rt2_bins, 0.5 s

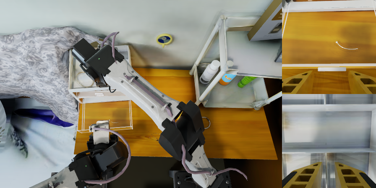R 361 94 155, 33 -1 -94, 6 -100 3, 15. L 178 134 39, 70 4 -71, 6 -100 0, 45. Camera 65 -4 776, 35 0 -94, -1 -100 0

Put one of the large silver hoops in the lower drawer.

0 128 128 144 135 121 129 211 118 128 133 133 131 122 129
